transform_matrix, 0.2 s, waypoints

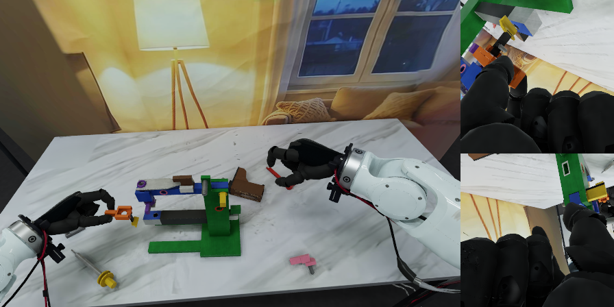R 454 -116 273, -9 83 -55, -92 -29 -28, 31, tips 12 -124 204, 25 -151 201, -1 -111 118, 8 -116 107, 22 -114 97. L 426 284 178, 3 -96 -30, 100 5 -7, 8, tips -3 148 192, 2 152 183, -10 125 107, -2 127 93, 8 125 80. Camera 77 -4 704, 72 -1 -70, -4 -100 -2
right matrix: 0.386 -0.917 -0.094 0.454 -0.477 -0.286 0.831 -0.116 -0.789 -0.276 -0.549 0.273; gripper: 0.031; thumb: 0.012 -0.124 0.204; index: 0.025 -0.151 0.201; middle: -0.001 -0.111 0.118; ring: 0.008 -0.116 0.107; little: 0.022 -0.114 0.097
left matrix: -0.082 0.996 0.026 0.426 0.292 0.049 -0.955 0.284 -0.953 -0.070 -0.295 0.178; gripper: 0.008; thumb: -0.003 0.148 0.192; index: 0.002 0.152 0.183; middle: -0.010 0.125 0.107; ring: -0.002 0.127 0.093; little: 0.008 0.125 0.080

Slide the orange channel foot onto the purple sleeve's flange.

right matrix: 0.387 -0.917 -0.094 0.454 -0.477 -0.287 0.831 -0.116 -0.789 -0.277 -0.549 0.273; gripper: 0.033; index: 0.025 -0.151 0.200
left matrix: -0.091 0.995 0.033 0.445 0.266 0.056 -0.962 0.275 -0.960 -0.079 -0.270 0.178; gripper: 0.000; thumb: -0.004 0.148 0.192; index: 0.001 0.152 0.183
